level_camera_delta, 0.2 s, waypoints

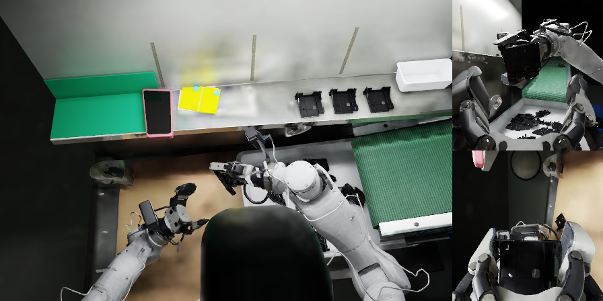R -43 986 463, -88 37 31, 41 91 9, 79. L -97 1007 381, 71 -63 32, 41 -1 -91, 99. Camera 1315, -2 88 47, 100 2 0

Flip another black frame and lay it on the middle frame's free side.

R544475524509505484460 L468528486504507535501
